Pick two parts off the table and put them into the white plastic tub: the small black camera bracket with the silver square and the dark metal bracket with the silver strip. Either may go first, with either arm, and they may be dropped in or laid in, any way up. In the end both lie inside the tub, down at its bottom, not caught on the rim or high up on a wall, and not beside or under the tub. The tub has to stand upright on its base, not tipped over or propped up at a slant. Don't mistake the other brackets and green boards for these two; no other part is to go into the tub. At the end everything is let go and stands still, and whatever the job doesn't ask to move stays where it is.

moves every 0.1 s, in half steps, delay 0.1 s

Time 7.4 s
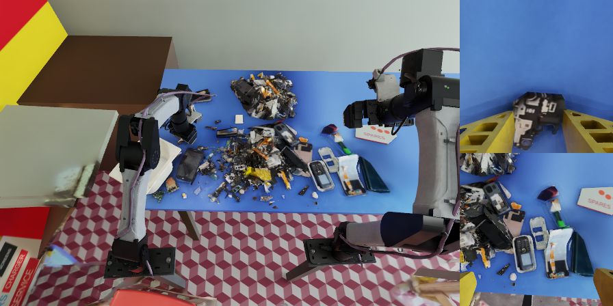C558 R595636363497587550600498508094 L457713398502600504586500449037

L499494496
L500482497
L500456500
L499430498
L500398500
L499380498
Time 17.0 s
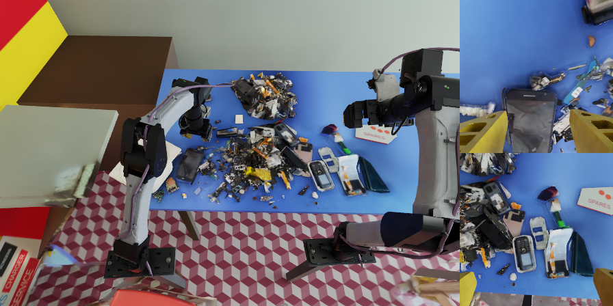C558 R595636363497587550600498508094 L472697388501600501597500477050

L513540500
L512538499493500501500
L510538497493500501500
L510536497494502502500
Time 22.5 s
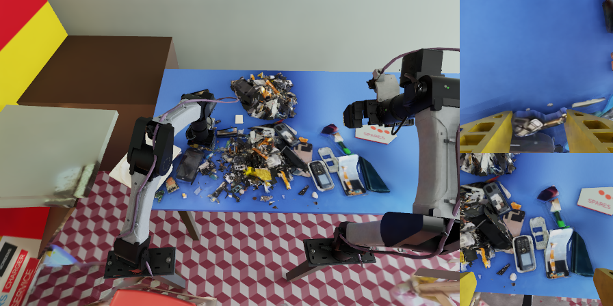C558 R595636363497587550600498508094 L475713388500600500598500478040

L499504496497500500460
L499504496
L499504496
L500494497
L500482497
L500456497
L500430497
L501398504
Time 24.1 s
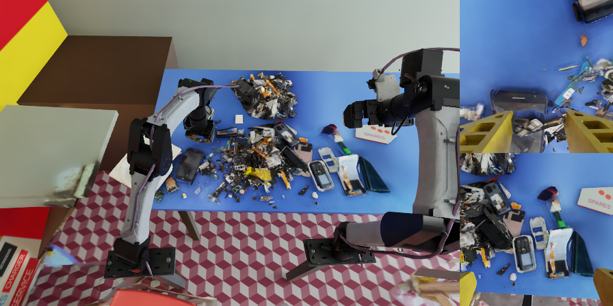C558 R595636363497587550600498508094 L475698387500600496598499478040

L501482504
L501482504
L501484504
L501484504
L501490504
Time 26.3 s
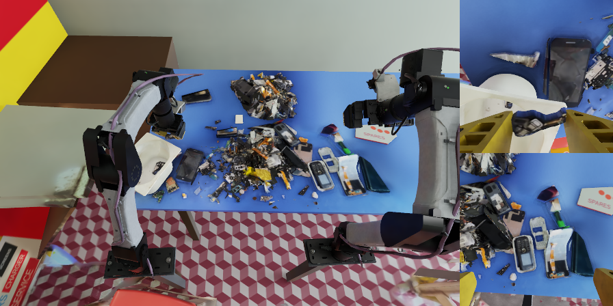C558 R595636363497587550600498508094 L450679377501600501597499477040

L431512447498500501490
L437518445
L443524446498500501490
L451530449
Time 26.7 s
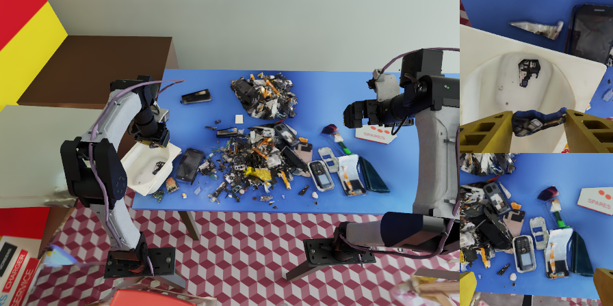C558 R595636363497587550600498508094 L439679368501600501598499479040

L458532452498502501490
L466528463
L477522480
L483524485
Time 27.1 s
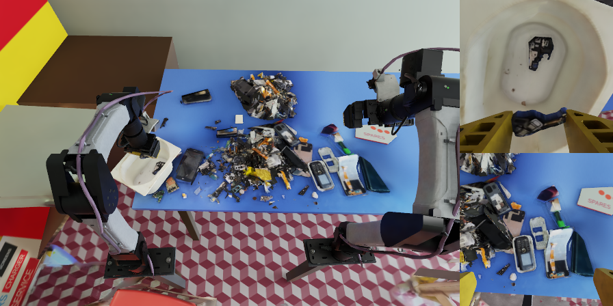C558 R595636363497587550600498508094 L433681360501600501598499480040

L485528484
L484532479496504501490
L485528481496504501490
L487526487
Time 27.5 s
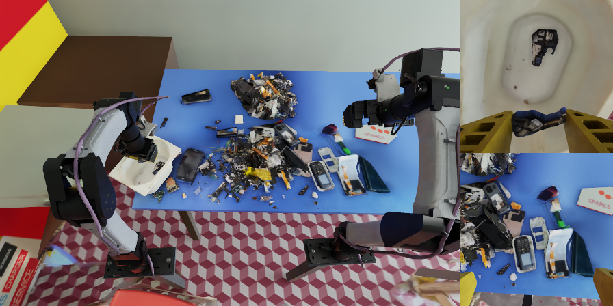C558 R595636363497587550600498508094 L431683357501600501598499479040

L489524486
L488524484
L488524484
L490520487
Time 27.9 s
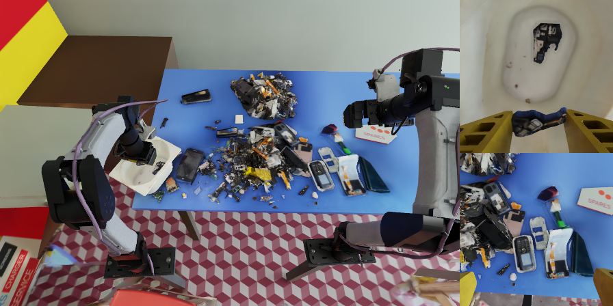C558 R595636363497587550600498508094 L430685356501600501598499479040

L494516492
L495514494
L495514494
L495514494
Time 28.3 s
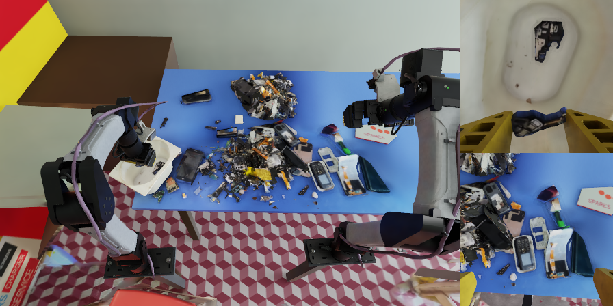C558 R595636363497587550600498508094 L429686355501600501598499478040

L497514492496502501490
L497512492
L496508495
L496506498
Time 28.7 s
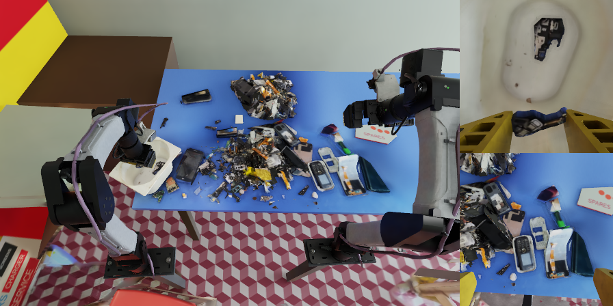C558 R595636363497587550600498508094 L429687354501600500597499478040

L497504500
hold
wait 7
L502502499497500500522
L502502499497500500522
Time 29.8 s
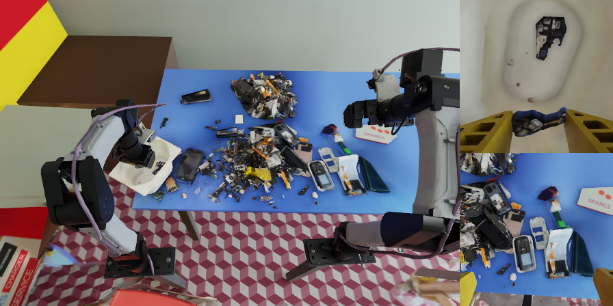C558 R595636363497587550600498508094 L429687354501600500597500477040

L502502499497500500520
hold
hold
hold
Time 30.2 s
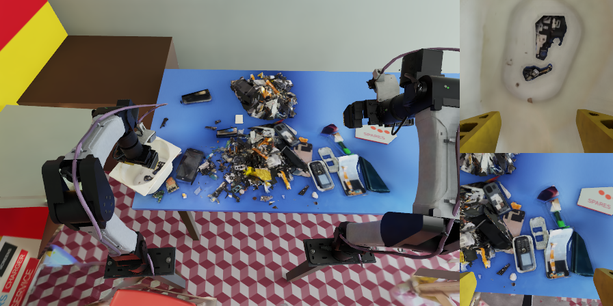C558 R595636363497587550600498508094 L429688354501600499597499477061

L500470500
L501442502
L501402504
L500380500
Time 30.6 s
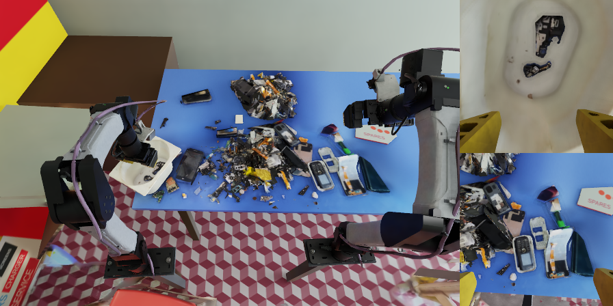C558 R595636363497587550600498508094 L429683355501600500597499477061

L503374490503500500533
L503378480503500500533
L503424475500500500517
L503462475
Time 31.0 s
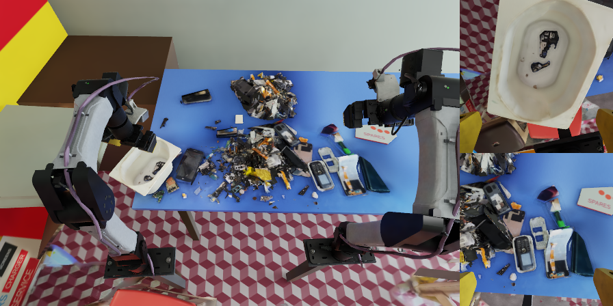C558 R595636363497587550600498508094 L428663358500600506597501477093

L503490478494500499500
L502492486
L502492493
L502492496
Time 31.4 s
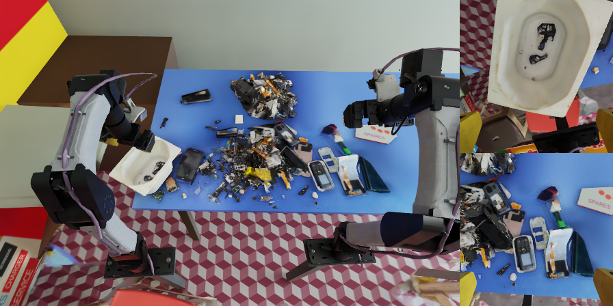C558 R595636363497587550600498508094 L429661355500600503597500477093

L502492499
L500492500
L500492500
L500492500
L500492500
L500494500
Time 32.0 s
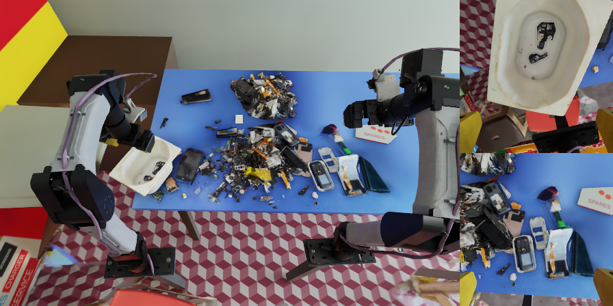C558 R595636363497587550600498508094 L429661355500600503597500477093

hold
hold
hold
hold
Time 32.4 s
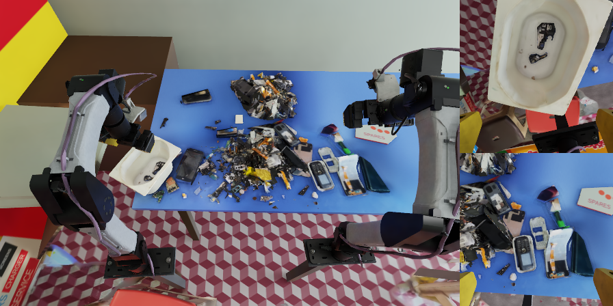C558 R595636363497587550600498508094 L429660355500600504597501477093

hold
hold
hold
hold
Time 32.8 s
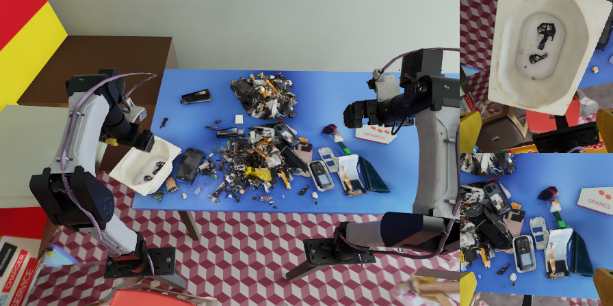C558 R595636363497587550600498508094 L429660355500600504597501477093

hold
hold
hold
hold
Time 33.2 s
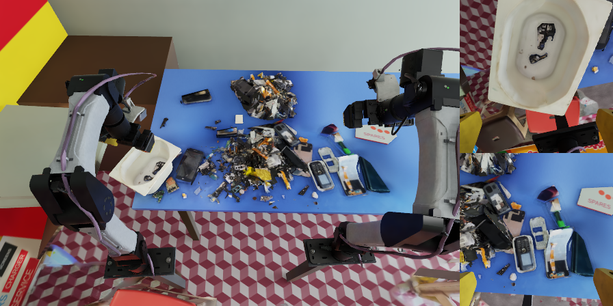C558 R595636363497587550600498508094 L429660355500600504597501477093

hold
hold
hold
hold
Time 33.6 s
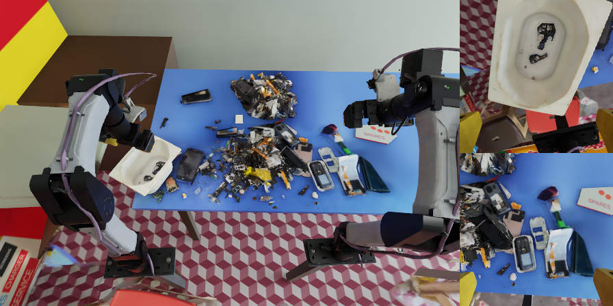C558 R595636363497587550600498508094 L429660355500600504597501477093

done
